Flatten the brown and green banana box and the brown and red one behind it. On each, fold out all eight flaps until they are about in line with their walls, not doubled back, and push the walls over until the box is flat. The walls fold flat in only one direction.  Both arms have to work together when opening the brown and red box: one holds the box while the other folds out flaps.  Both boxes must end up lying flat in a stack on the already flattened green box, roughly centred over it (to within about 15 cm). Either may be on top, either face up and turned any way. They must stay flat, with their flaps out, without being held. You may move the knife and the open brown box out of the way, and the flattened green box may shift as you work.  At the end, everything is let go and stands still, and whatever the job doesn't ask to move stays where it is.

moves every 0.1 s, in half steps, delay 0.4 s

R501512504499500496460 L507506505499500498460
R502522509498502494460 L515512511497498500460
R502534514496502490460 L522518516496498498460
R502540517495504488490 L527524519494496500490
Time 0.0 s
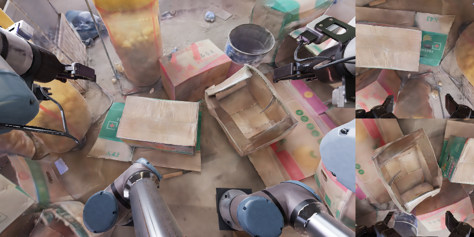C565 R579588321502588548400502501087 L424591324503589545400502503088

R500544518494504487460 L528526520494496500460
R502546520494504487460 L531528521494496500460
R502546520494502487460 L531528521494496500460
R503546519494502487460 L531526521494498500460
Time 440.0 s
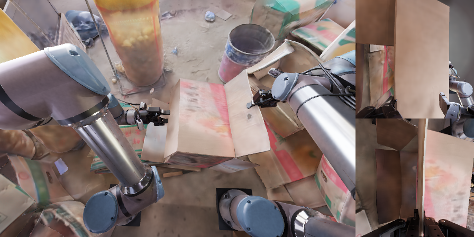C565 R574642328440580503420440505004 L490666328600491497491401512071

L467468505
L470466505500500500483
L471464507500500500483
L471460507500500500483
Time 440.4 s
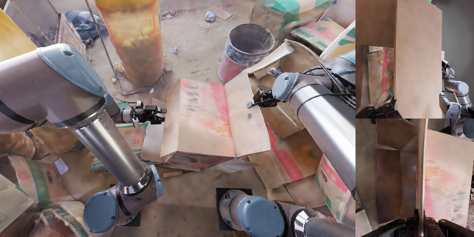C565 R575641329440580503420440505004 L486663329600491497491401512071

L471458507
L471458507
L476464505
L478464506500498500467
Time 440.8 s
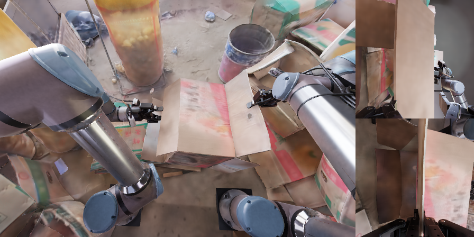C565 R575641329440580503420440505004 L482659329600491497491401512057

L481462506500498500467
L484466506500498500467
L491462505502502514490
L497460505501504528481
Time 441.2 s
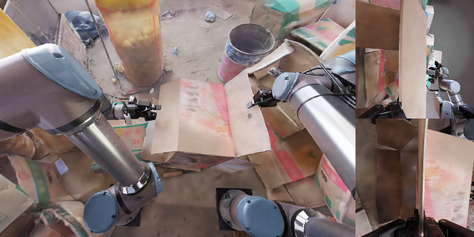C565 R575641329440580503420440505004 L479654330600491497491401512054

L500466503502504533500
L504464505503504540500
L505464503503504546500
L505468503503504540500
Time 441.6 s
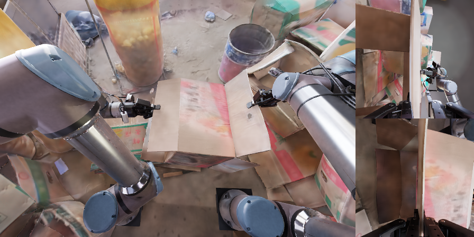C565 R575641329440580503420440505004 L478650330600493497494401512021

L508466503503504546500
L511464504502504548500
L510470502502504541500
L513468502501504544500
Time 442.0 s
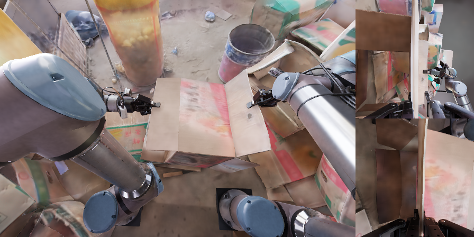C565 R575641329440580503420440505004 L478646331599510495511401511021

L514466504501504547500
L513470502502504541500
L515468505503504546500
L517466504504504547500
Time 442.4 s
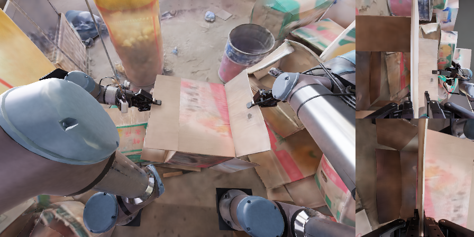C565 R575641329440580503420440505004 L479642331596528493529405510021

L517472504504504541500
L517468504504504544500
L520468504504504547500
L517470504502504541500
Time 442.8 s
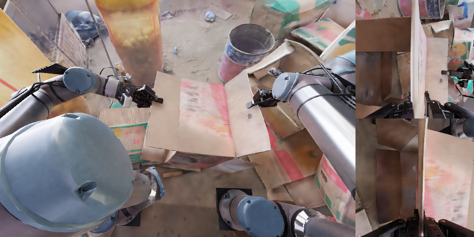C565 R575641329440580503420440505004 L481639331589545491546412508021

L504470505502502530508
L491468505502502520508
L478466506501500510508
L471466507501500504508
